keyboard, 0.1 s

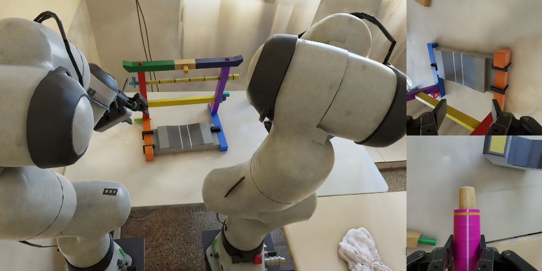R 339 747 674, 23 97 -11, 97 -23 6, 36. L -173 705 711, 44 83 35, -84 52 -16, 66. Camera 922, 5 74 67, 100 -7 0

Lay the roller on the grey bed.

R> a9 f1 x36
